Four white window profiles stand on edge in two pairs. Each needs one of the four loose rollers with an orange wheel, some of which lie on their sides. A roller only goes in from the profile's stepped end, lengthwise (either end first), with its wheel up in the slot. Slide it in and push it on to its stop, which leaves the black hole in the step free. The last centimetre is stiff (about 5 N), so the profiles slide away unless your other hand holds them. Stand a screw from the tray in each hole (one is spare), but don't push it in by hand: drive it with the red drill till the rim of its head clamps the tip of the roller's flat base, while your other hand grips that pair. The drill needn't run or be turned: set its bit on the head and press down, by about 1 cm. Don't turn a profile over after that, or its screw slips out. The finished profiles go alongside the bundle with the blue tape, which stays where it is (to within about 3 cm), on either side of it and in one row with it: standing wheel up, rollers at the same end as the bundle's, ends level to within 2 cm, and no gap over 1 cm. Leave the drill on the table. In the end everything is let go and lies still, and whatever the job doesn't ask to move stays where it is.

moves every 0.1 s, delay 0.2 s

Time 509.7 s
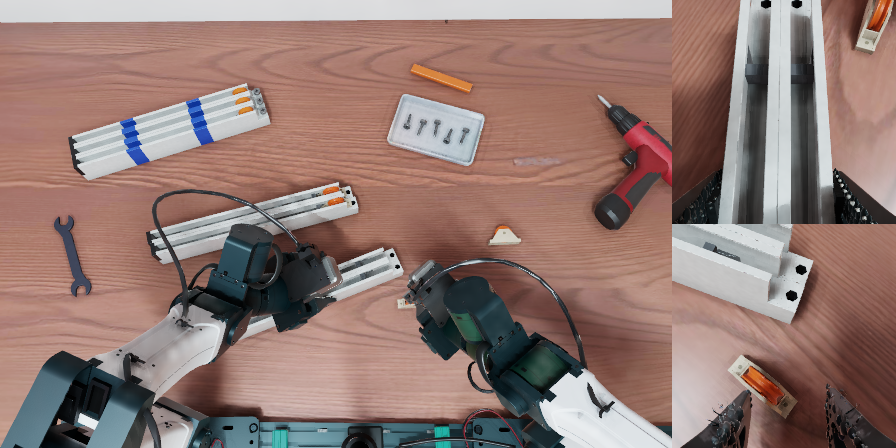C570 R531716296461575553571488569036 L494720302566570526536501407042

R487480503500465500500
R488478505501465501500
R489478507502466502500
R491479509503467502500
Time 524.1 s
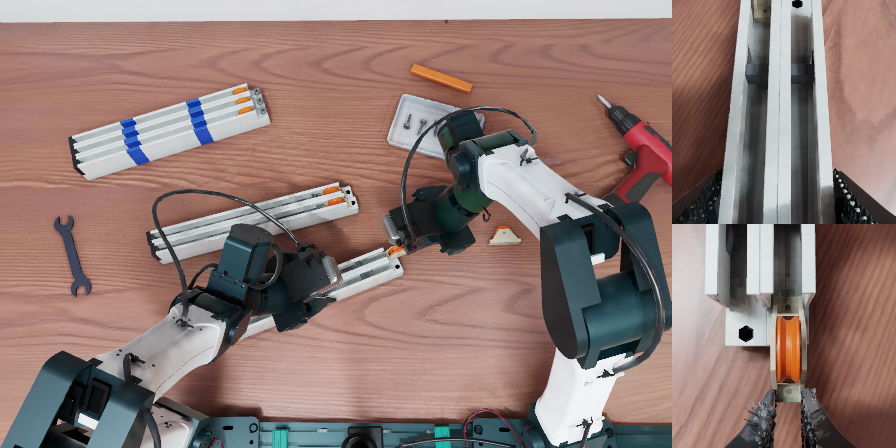C570 R527721317453586480462501592013 L494720302566570526536501407042

R490500496
R489500496
R489500496
R489500495
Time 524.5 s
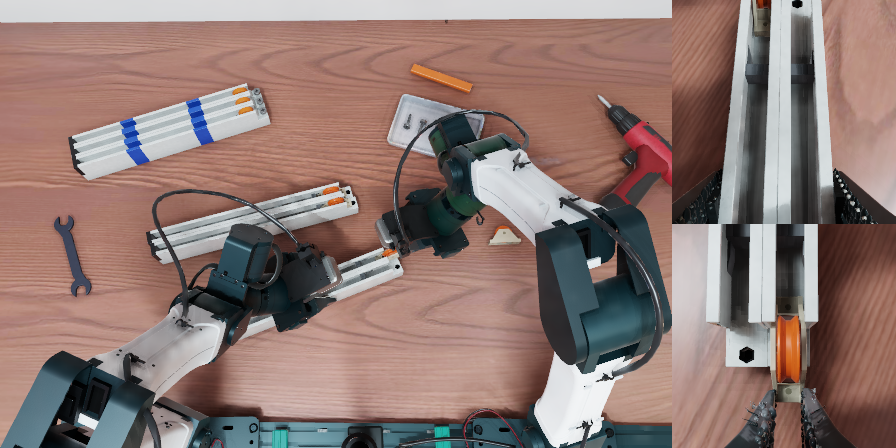C570 R524721316454586481461500592013 L494720302566570526536501407042

R489500495
R490500495
R491500495
R490500496
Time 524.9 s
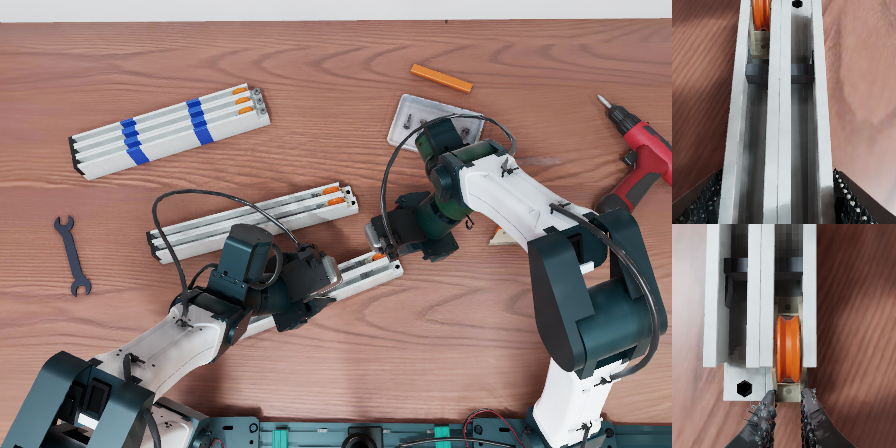C570 R520721314454587481461499592013 L494720302566570526536501407042

R487501495
R485501494
R483501493
R488501494
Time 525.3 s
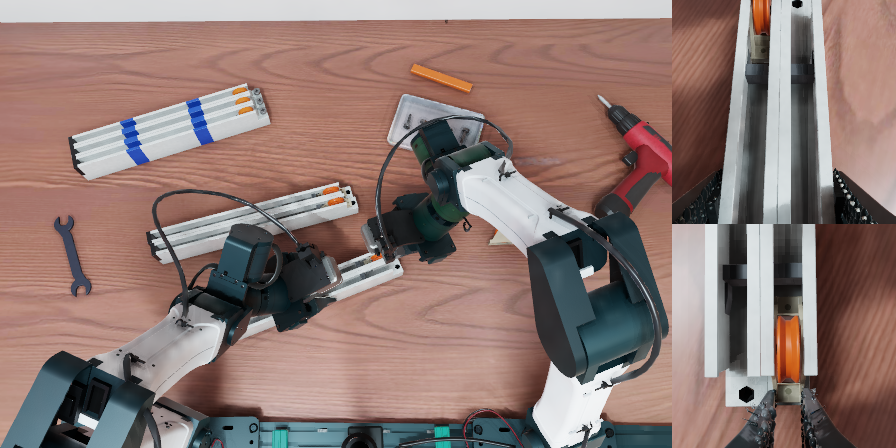C570 R519721314455588482462500593013 L494720302566570526536501407042

R490501495498499502490
R490501496498499502490
R490501496498499502490
R490501496498499502490
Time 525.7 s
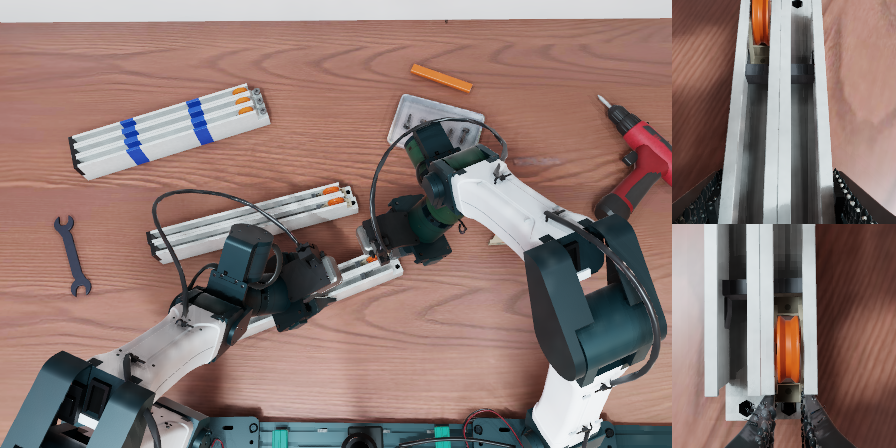C570 R518721313456588483463500593013 L494720302566570526536501407042

R490501496498499502490
R490501496498499503490
R490501496498499503490
R490501496498499503490
R490501495498499503490
R490501496498499503490
R490501496498499502490
R490501496498499503490
R490501496498499503490
R495501498499499501490
R501500500500500500490
R501500500500500501514
R501500500500500501508
R500500500500500501505
R499498502
R499497503
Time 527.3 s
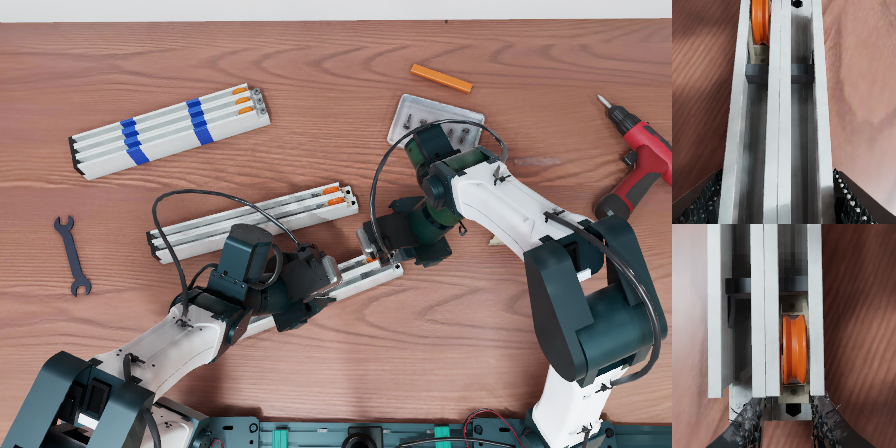C570 R519721313456588482463500593022 L494720302566570526536501407042

R500497502
R499497502
R503480508503500502500
R506464515506500502500
R512460518505507500500
R517462520503514498500
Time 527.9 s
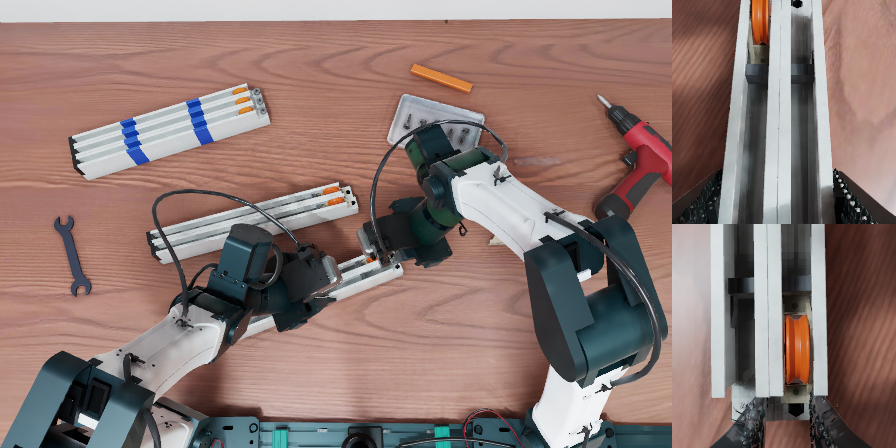C570 R519720312457588482463501593021 L494720302566570526536501407042

R522474519500520494540
R524483517497523492540
R524487516496525491531
R524487516496526491513
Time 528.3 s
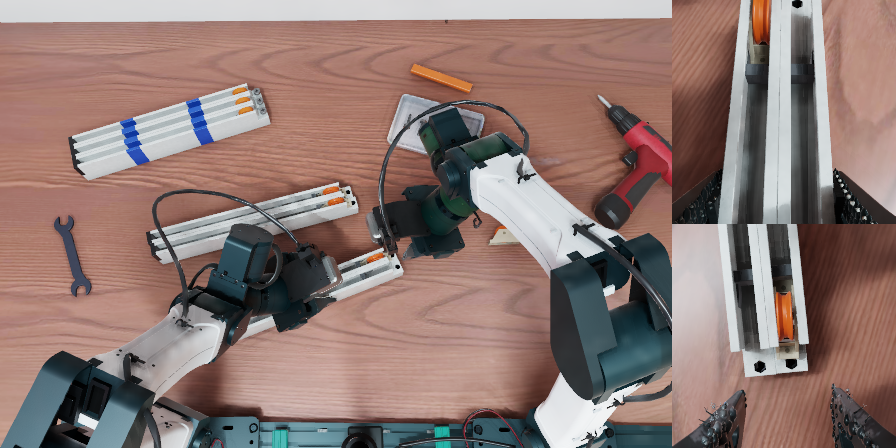C570 R523712314458590486474503596050 L494720302566570526536501407042

R523486516496526491506
R523486516497526491500
R522489516496527490500
R523492515495527490500
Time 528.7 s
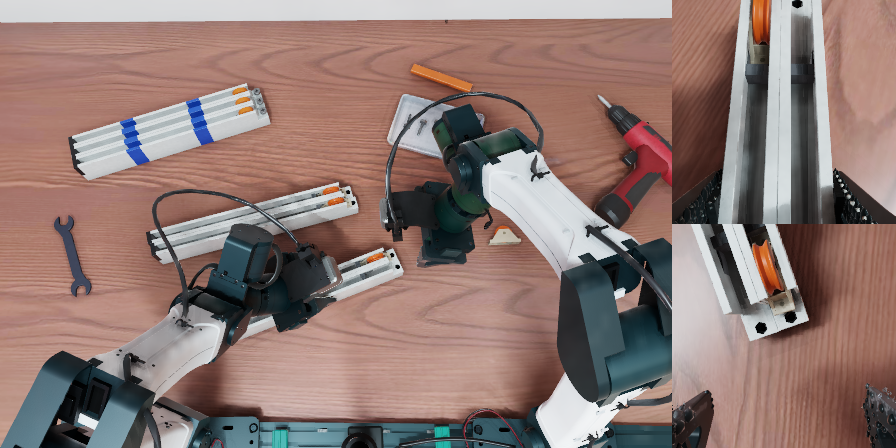C570 R530712315465593487497512599071 L494720302566570526536501407042

R522495515494527489500
R523498514494527489500
R522499513494526489500
R523500512493527489500
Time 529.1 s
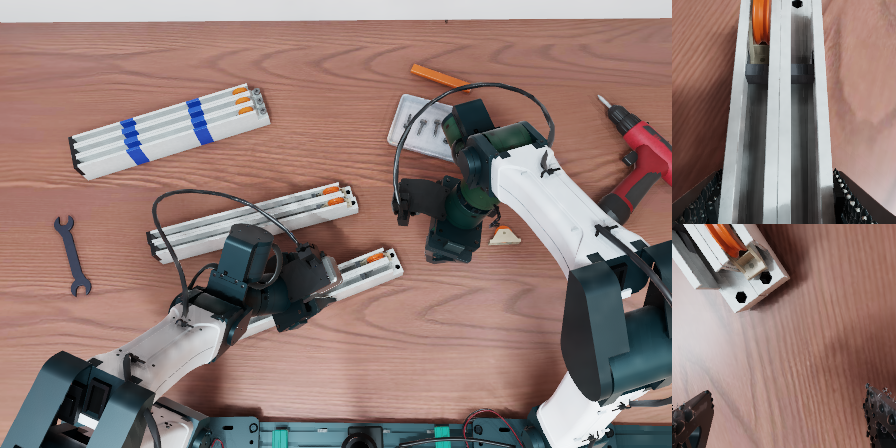C570 R535711316473596488523518596071 L494720302566570526536501407042

R523500513493527489500
R523500513493527489500
R523500513493526489500
R523500512493526489500
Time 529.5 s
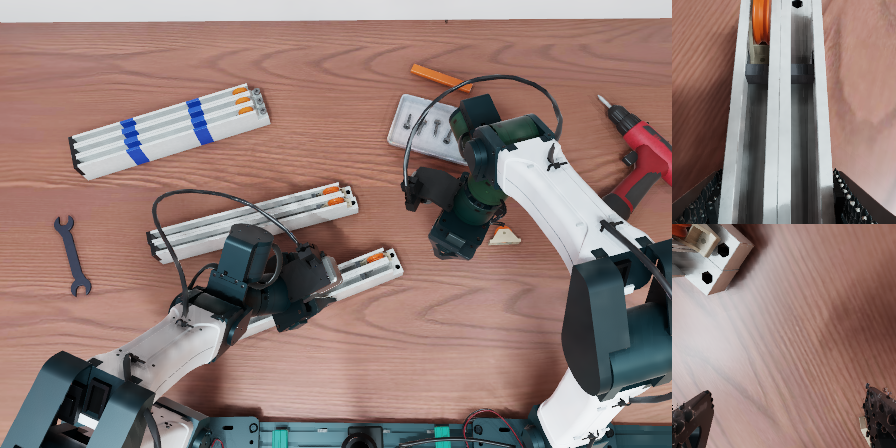C570 R541710317481597487548521585071 L494720302566570526536501407042

R523500512494526489500
R523500512494526488500
R524500512494526488500
R524501512494527488500
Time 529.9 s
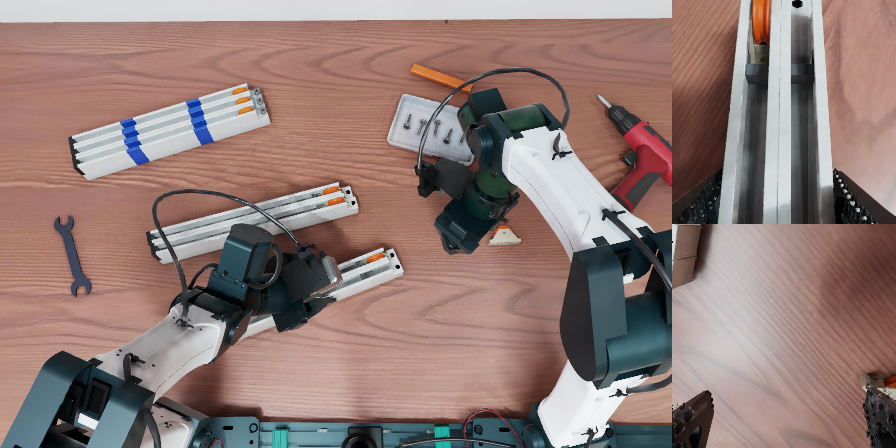C570 R546710317488598483569521570071 L494720302566570526536501407042

R526501512494527488500
R526501512494526488500
R527502512494526488500
R527502512494526488500
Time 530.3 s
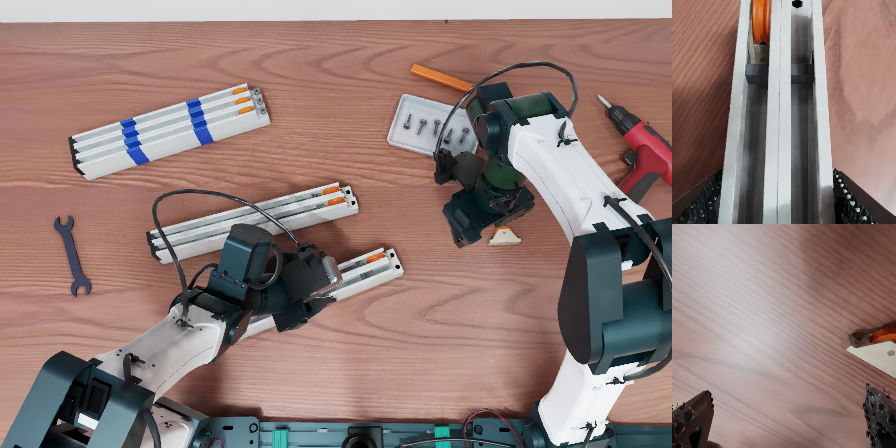C570 R552710318494597478586517549071 L494720302566570526536501407042

R529506510493526488500
R530508508493525488500
R523507507495518491500
R519510506497514493500
